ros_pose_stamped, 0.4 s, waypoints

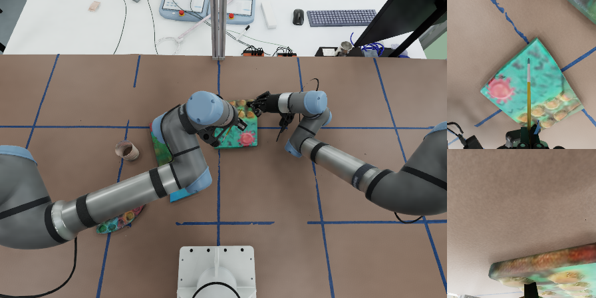R 692 -144 33, 39 64 -66, -86 51 0, 0. L 561 -69 142, 37 -32 -87, 66 75 1, 4. Camera 194 -4 829, 34 -2 -94, -1 -100 2
right_pose: {position: {x: 0.6922, y: -0.1438, z: 0.0325}, orientation: {x: -0.450, y: 0.793, z: 0.201, w: 0.358}}
right_gripper: {position: 0.0000}
left_pose: {position: {x: 0.5609, y: -0.0685, z: 0.1420}, orientation: {x: 0.340, y: 0.906, z: -0.086, w: 0.237}}
left_gripper: {position: 0.0045}

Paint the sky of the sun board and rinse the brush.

right_pose: {position: {x: 0.6897, y: -0.1424, z: 0.0287}, orientation: {x: -0.452, y: 0.794, z: 0.201, w: 0.352}}
right_gripper: {position: 0.0002}
left_pose: {position: {x: 0.5631, y: -0.0716, z: 0.1440}, orientation: {x: 0.339, y: 0.906, z: -0.087, w: 0.238}}
left_gripper: {position: 0.0000}
